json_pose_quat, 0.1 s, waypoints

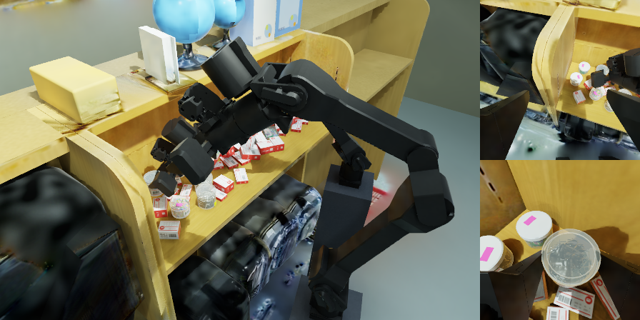R 525 49 69, 74 21 -64, 27 -96 -1, 52. L 297 241 345, 77 1 -64, 0 -100 -1, 86. Camera 35 667 697, 28 -75 -60, -94 -35 0
{"right": {"position": [0.525, 0.049, 0.069], "rotation": [0.060, -0.898, -0.123, -0.419], "gripper": 0.052}, "left": {"position": [0.297, 0.241, 0.345], "rotation": [0.005, -0.906, 0.003, -0.424], "gripper": 0.086}}

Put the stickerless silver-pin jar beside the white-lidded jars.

{"right": {"position": [0.530, 0.053, 0.066], "rotation": [0.059, -0.898, -0.121, -0.419], "gripper": 0.047}, "left": {"position": [0.298, 0.241, 0.345], "rotation": [0.005, -0.906, 0.006, -0.424]}}
